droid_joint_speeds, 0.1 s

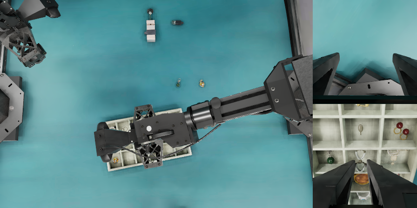R joints 11 34 -10 0 67 3, -96 7 41, 0 -3 -100, 99 15 0, 12. L joints 43 -22 49 0 64 7, 139 314 109, -1 1 -100, -81 -59 0, 63. Camera -152 -8 794, 20 0 -98, -2 -100 0

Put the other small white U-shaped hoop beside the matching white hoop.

[0.00, 0.05, 0.01, 0.00, -0.07, 0.00, 1.00, 0.00, 0.00, 0.00, 0.00, 0.00, 0.00, 0.01]
